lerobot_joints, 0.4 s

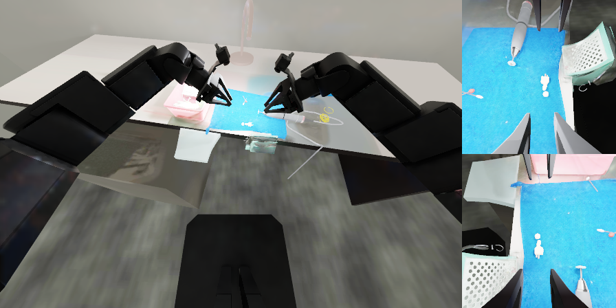R joints -52 39 48 -93 -75 39 63, 555 -93 95, 11 72 -69, 99 -17 -2, 25. L joints 62 -29 -59 76 76 -56 -57, 580 34 100, -7 -76 -64, -100 9 0, 21. Torso joints 120. Base. Camera 219 25 376, 50 0 -86, 0 -100 0
{"right_j1.pos": -51.7, "right_j2.pos": 39.1, "right_j3.pos": 48.3, "right_j4.pos": -93.4, "right_j5.pos": -74.7, "right_j6.pos": 38.7, "right_j7.pos": 63.4, "right_grip.pos": 25, "left_j1.pos": 62.4, "left_j2.pos": -29.0, "left_j3.pos": -58.9, "left_j4.pos": 75.7, "left_j5.pos": 76.4, "left_j6.pos": -56.0, "left_j7.pos": -56.8, "left_grip.pos": 21, "t1.pos": 120.0, "forward.pos": 0.0, "left.pos": 0.0, "turn_left.pos": 0.0}

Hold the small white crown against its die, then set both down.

{"right_j1.pos": -51.8, "right_j2.pos": 39.2, "right_j3.pos": 48.1, "right_j4.pos": -93.9, "right_j5.pos": -74.7, "right_j6.pos": 38.6, "right_j7.pos": 63.4, "right_grip.pos": 26, "left_j1.pos": 62.5, "left_j2.pos": -29.1, "left_j3.pos": -59.1, "left_j4.pos": 76.0, "left_j5.pos": 76.4, "left_j6.pos": -56.0, "left_j7.pos": -56.8, "left_grip.pos": 22, "t1.pos": 120.0, "forward.pos": -0.2, "left.pos": 0.2, "turn_left.pos": 0.0}
